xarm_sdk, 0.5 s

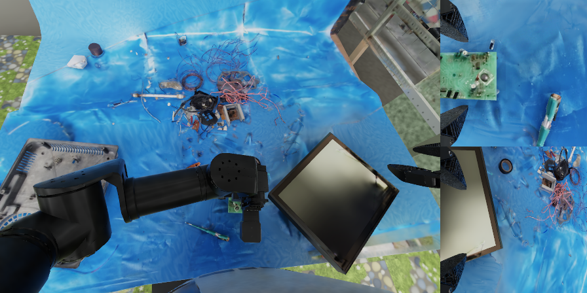R 270 -451 291, 53 19 -83, 39 -92 4, 92. L 238 -92 4, 0 0 -100, 14 99 0, 92. Camera 148 42 679, 40 -12 -91, -9 -99 9
right.set_servo_cartesian([269.8, -450.6, 290.9, 176.9, -34.1, 24.8])
right.set_gripper_position(850)
left.set_servo_cartesian([238.2, -91.6, 3.8, -179.7, 0.0, 172.1])
left.set_gripper_position(850)

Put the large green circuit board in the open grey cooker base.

left.set_servo_cartesian([239.4, -90.3, -10.2, -180.0, 0.0, 172.1])
